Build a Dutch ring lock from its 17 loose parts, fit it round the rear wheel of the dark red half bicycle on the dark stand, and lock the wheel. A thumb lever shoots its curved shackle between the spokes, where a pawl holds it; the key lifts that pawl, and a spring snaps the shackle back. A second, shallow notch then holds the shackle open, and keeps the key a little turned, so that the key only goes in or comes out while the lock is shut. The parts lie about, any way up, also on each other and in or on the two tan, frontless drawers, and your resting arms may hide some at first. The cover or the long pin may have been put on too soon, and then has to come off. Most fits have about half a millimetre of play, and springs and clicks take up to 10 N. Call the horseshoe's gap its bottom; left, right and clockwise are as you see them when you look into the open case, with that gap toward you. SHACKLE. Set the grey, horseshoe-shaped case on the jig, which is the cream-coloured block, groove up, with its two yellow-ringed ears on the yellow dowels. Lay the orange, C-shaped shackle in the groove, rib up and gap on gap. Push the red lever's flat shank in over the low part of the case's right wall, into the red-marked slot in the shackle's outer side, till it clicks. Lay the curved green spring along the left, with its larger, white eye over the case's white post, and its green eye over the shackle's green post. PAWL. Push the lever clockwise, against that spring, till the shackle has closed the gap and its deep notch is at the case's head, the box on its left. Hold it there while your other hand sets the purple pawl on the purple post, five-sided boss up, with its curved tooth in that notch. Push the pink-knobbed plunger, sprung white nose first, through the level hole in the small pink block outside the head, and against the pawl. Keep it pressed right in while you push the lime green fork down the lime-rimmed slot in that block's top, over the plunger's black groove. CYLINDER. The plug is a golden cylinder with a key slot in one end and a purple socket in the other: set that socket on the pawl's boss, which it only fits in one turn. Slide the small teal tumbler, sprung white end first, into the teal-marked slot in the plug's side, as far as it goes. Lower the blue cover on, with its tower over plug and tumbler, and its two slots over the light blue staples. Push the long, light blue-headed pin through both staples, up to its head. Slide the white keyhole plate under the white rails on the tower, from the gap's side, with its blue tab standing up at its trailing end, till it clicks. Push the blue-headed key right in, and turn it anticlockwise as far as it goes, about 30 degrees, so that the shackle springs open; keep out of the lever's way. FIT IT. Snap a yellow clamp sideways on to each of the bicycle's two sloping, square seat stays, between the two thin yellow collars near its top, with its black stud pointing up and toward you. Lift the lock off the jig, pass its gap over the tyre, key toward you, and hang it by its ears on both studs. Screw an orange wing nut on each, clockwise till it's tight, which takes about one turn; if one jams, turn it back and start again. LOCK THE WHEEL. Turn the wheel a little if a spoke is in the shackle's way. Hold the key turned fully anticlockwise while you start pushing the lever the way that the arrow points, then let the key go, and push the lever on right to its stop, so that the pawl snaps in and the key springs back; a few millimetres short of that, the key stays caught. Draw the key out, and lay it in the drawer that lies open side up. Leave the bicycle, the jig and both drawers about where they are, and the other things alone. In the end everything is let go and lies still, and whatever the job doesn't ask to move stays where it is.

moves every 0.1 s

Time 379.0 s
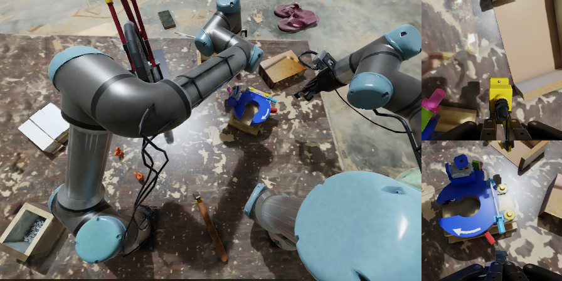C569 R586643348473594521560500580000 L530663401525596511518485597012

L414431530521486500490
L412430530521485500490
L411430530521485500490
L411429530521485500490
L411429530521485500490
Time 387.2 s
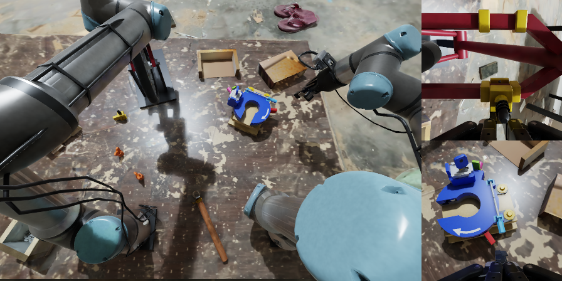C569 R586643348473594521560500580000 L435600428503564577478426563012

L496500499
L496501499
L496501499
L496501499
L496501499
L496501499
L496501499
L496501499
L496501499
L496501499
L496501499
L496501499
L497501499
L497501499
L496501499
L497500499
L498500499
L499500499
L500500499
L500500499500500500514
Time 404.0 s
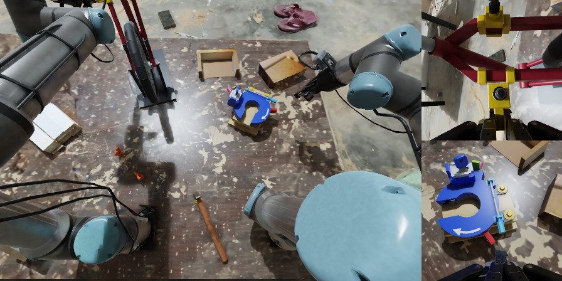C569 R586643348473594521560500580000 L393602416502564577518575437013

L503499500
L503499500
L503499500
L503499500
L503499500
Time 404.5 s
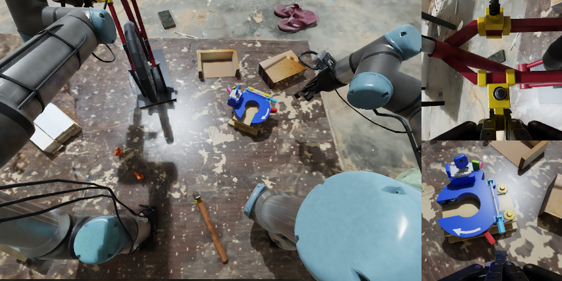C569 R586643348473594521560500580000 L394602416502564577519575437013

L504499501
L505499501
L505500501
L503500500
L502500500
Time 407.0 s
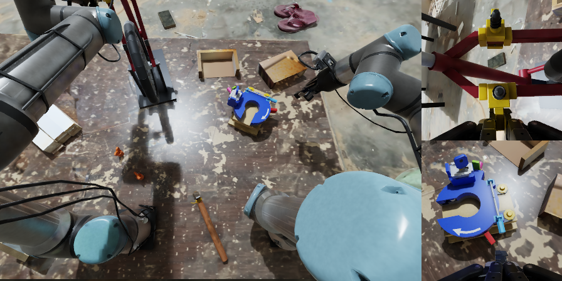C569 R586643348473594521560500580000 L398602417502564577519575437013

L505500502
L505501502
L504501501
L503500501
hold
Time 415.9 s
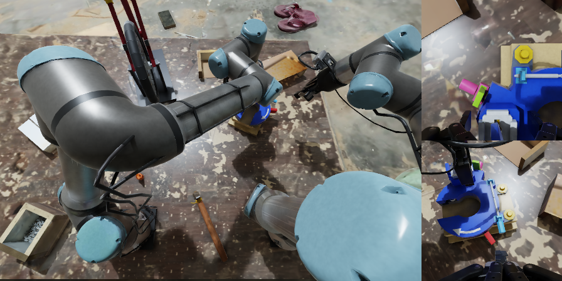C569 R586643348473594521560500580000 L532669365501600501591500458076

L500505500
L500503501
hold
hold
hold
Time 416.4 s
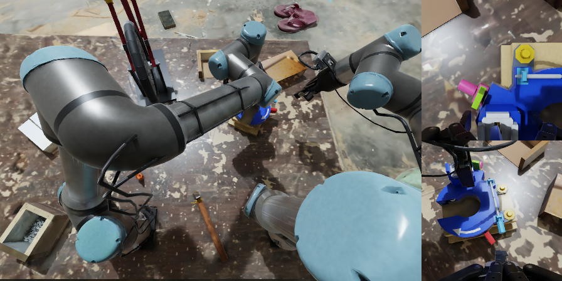C569 R586643348473594521560500580000 L532670365501600501591500458076

hold
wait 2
L500498500500500500460
L500498500500500500460
L500499500500500500460
hold
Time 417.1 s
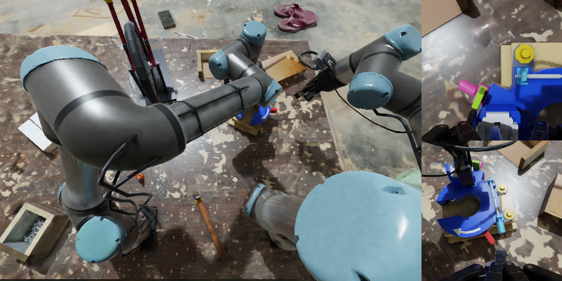C569 R586643348473594521560500580000 L532670365500600501591500458057

L500499500500500500460
L500499500500500500460
L500499500500500500460
L500500500500500500460
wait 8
L500495500
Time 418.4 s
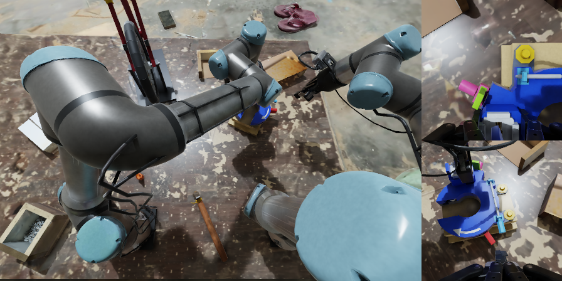C569 R586643348473594521560500580000 L532670365500600501591500458051

L500491500
L500486500
L500482500
L500475500
L500469500
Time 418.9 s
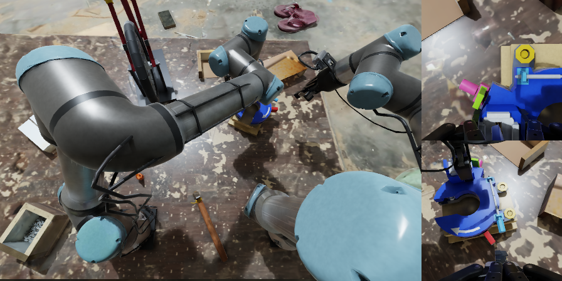C569 R586643348473594521560500580000 L532666365500600501591500458051

L496465498
L492463496
L481462492
L471461488500501501490
L456455481
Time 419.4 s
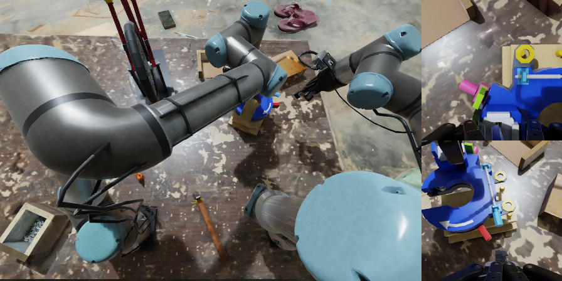C569 R586643348473594521560500580000 L528655363500600501590500457051

L443450475501500502490
L432444473502499501490
L424440472504497501490
L418437475506495499490
L415435477508493497490
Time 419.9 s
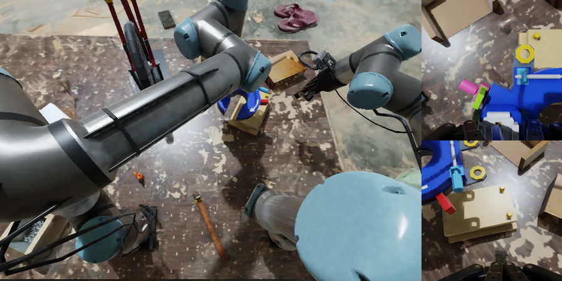C569 R586643348473594521560500580000 L509638356500600504591502459051

L412434483510491494490
L411433487512489492490
L411432493515487490490
L411431498516485489490
L411431502518483488490
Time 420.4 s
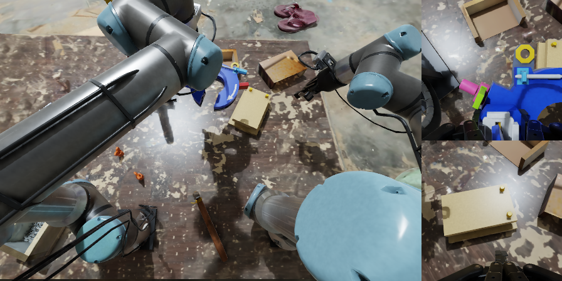C569 R586643348473594521560500580000 L482617352507598517595499470051

L411430505520482487490
L410430507521481487490
L410430509522480487490
L409431510523479488490
L408432511524478489490
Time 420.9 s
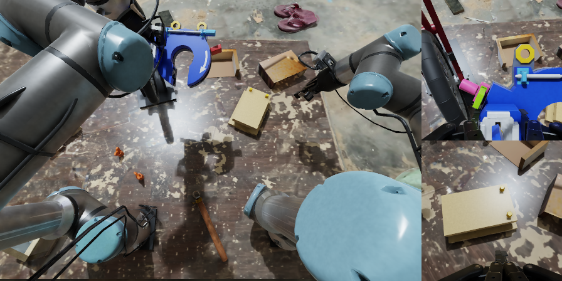C569 R586643348473594521560500580000 L455596354513590540599490488051

L408435511525477491490
L408438512525477492490
L412446513524477495490
L416454514522478497490
L426467516519480500490
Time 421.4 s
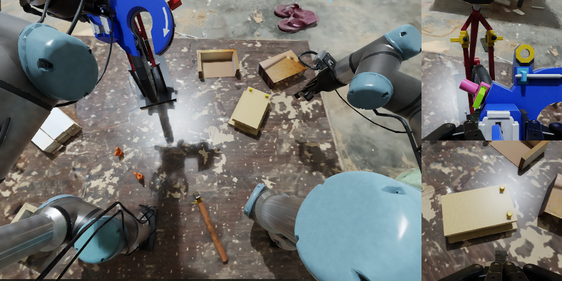C569 R586643348473594521560500580000 L429579358507576564598484508051

L436478517516481502490
L447491519512484504490
L457502520509485505490
L466514522506487507490
L474524524504488509490
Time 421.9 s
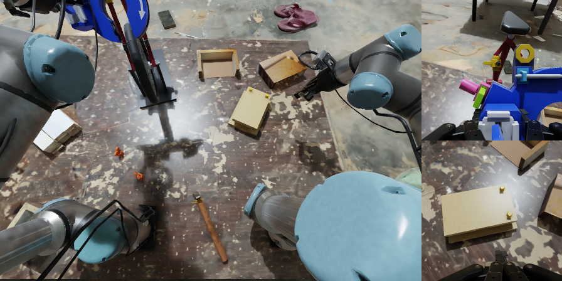C569 R586643348473594521560500580000 L413576363492568573596486523051

L483535526501490511490
L490543527499492512490
L494545529498494511490
L496545530498495509490
L495542532498497506490
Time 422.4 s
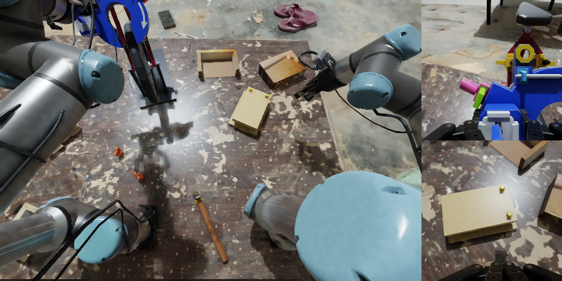C569 R586643348473594521560500580000 L409588371479566572595497531051

L493540534499498504490
L493534531
L492528527
L494520519
L496513512
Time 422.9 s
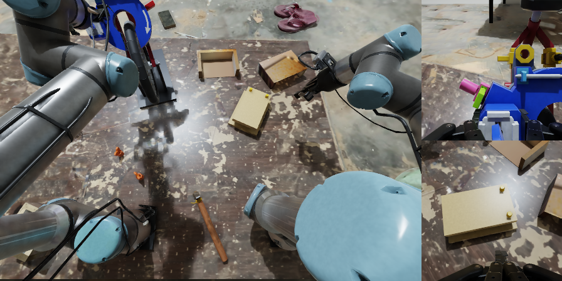C569 R586643348473594521560500580000 L407597380476566571595500532051

L498507506
L499504503
L500502502
hold
hold
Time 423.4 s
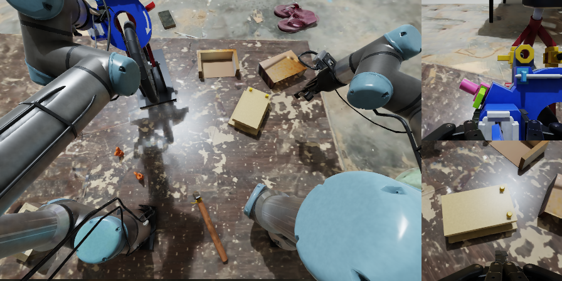C569 R586643348473594521560500580000 L407599381476566571595500532051

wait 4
L499501503499500500490
L498503505498500499490
L498503506
L498505507497500499490
L498505508497500499490
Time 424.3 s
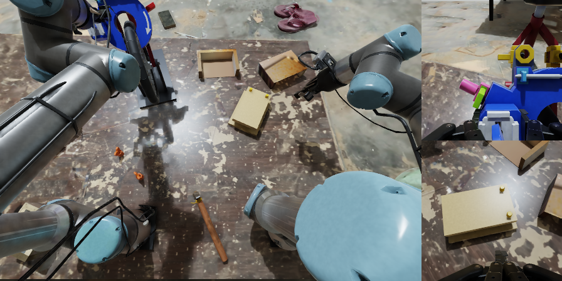C569 R586643348473594521560500580000 L406600382476568570595500532051

L499505508497501499490
L498505508
L498505507
L498504506
L499504505
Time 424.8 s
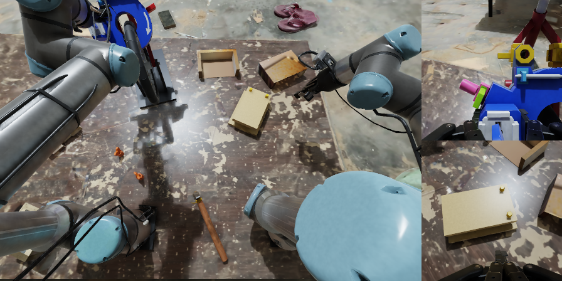C569 R586643348473594521560500580000 L406601384477570568595500531051

L499504505
L499504505
L499503505
L499502505
L498501504
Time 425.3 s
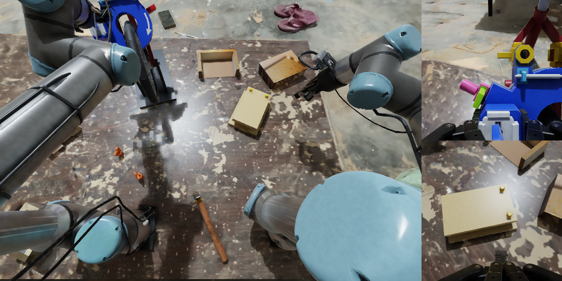C569 R586643348473594521560500580000 L405603386478570568595500531051

L498501503
L499501502
L499502501
L500502501
L501502502
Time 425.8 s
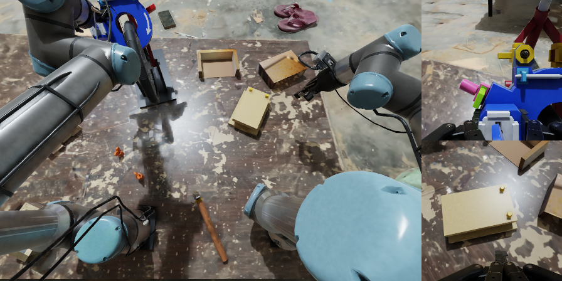C569 R586643348473594521560500580000 L405603386478569568595500531051

L501502502
L501502503
L500501503
L499501503
L499501503
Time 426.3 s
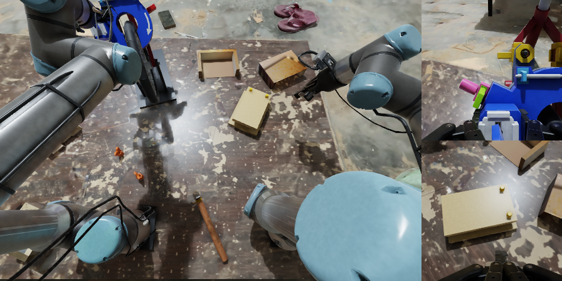C569 R586643348473594521560500580000 L405604387478570568595500531051

L499501503
L499501502
L499502502
L499502502
L499502502
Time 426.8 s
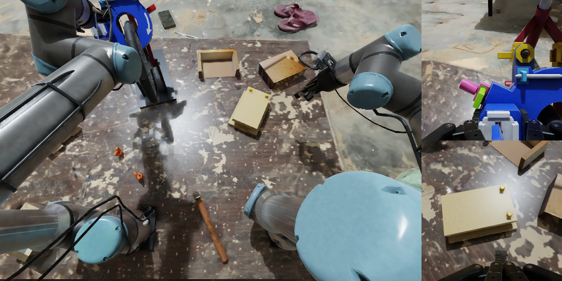C569 R586643348473594521560500580000 L405604387478570568595500531051

L500502502
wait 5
L500501501
L499502502
L499503503499499500490
L499502503
L499502503
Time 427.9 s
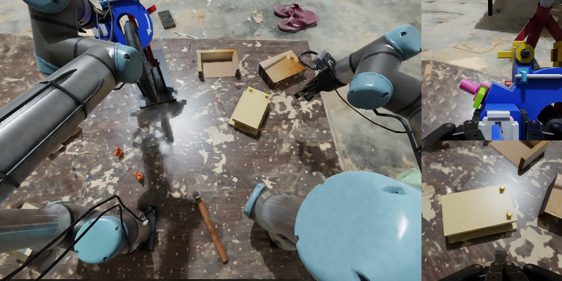C569 R586643348473594521560500580000 L405605388478570568595500532051

L498501503
L498502502
L498502502
L498502501
L499502501
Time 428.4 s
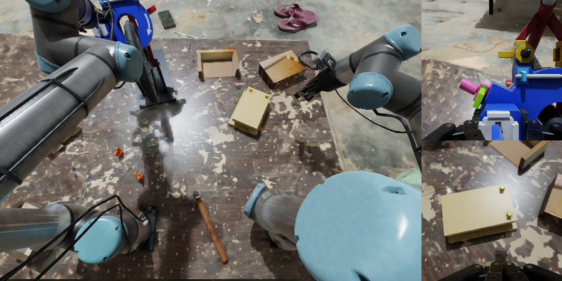C569 R586643348473594521560500580000 L404606389477570568595500532051

L500502501
hold
L500502501501500500490
L499502502
L499503502
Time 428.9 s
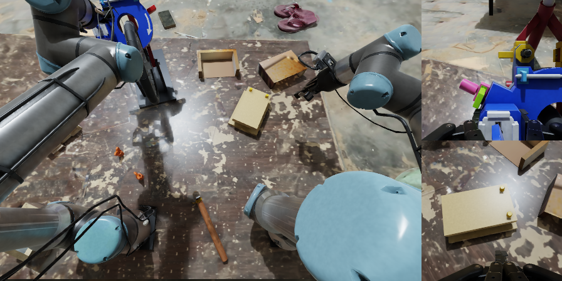C569 R586643348473594521560500580000 L404606390477570568595500532051

L499503502
L499503502
L499503502
L499503502
L499503502501500501490
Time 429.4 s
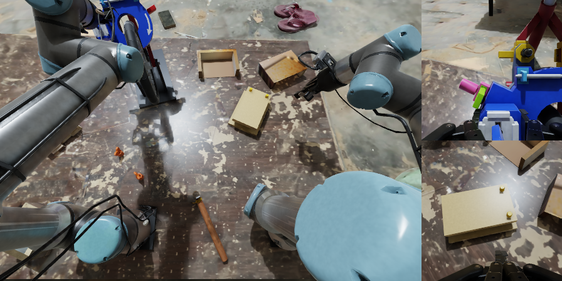C569 R586643348473594521560500580000 L404607390477569568595500532051

L499502501
L499502501
hold
hold
hold
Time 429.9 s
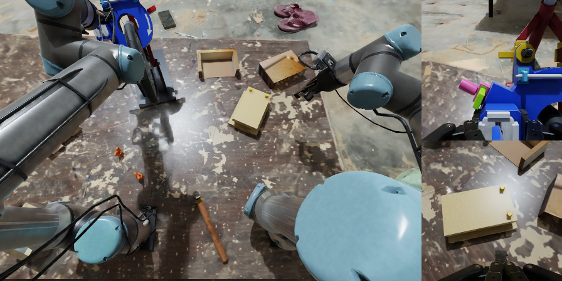C569 R586643348473594521560500580000 L404607391477569569595500532051

hold
hold
L500500500500500500514
L500500500500500500512
L500500500500500500512
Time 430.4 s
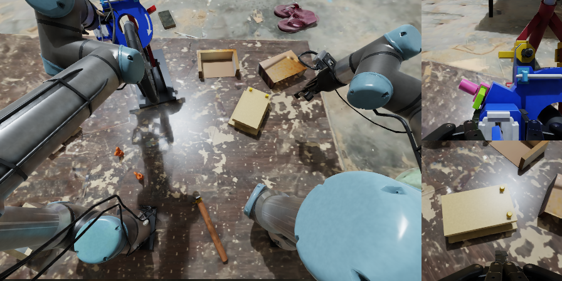C569 R586643348473594521560500580000 L404607391477569569595500532053

L500500500500500500512
L500501499499500500509
hold
hold
hold
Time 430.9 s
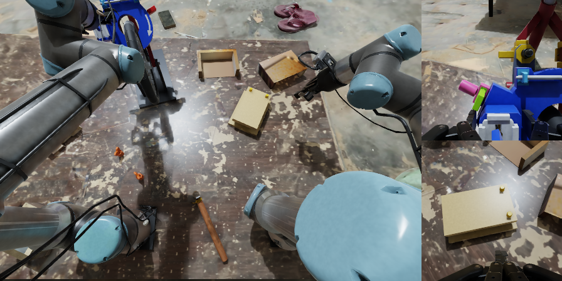C569 R586643348473594521560500580000 L404607391477569569595500532063

hold
hold
hold
hold
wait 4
R494501498500501500534 L501496497
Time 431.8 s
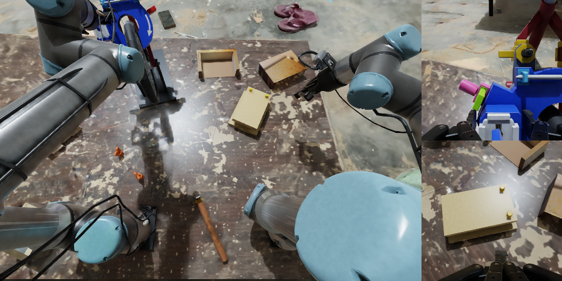C569 R586643348473594521560500580000 L404607390477569568595500532063

R488502495500501499534 L502492493
R475504489499501499534 L505485485
R463506483499501498533 L507479478
R446509475498501497518 L509476473
R432512469497502497500 L510473470
